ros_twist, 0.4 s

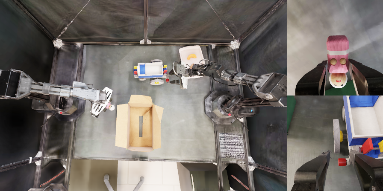R 150 -134 96, -4 76 -65, 100 4 0, 30. L -10 215 77, -1 1 -100, 89 -46 -1, 33. Camera -144 -1 987, 21 1 -98, 2 -100 -1

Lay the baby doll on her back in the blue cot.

right_twist: {linear: {x: -0.001, y: 0.000, z: 0.000}, angular: {x: 0.00, y: 0.00, z: 0.00}}
right_gripper: {position: 0.030}
left_twist: {linear: {x: -0.001, y: -0.004, z: 0.005}, angular: {x: -0.05, y: 0.00, z: -0.01}}
left_gripper: {position: 0.008}
